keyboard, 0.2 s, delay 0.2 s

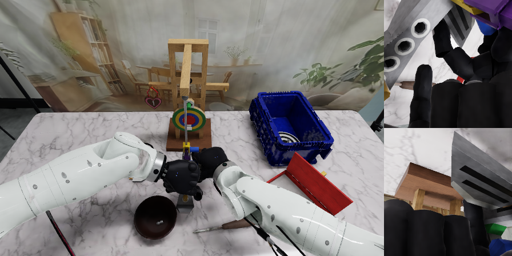R 24 629 388, -51 86 5, 0 6 -100, 46, tips -27 -125 202, -13 -181 197, -30 -138 94, -13 -137 83, 2 -129 80. L -16 601 313, -1 97 22, 100 1 1, 46, tips -44 139 190, -31 187 186, -29 139 86, -18 136 76, 1 131 70. Camera 708, 0 73 68, 100 0 0

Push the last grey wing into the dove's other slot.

R> x46 L> a24 r12 w11 q16 z5
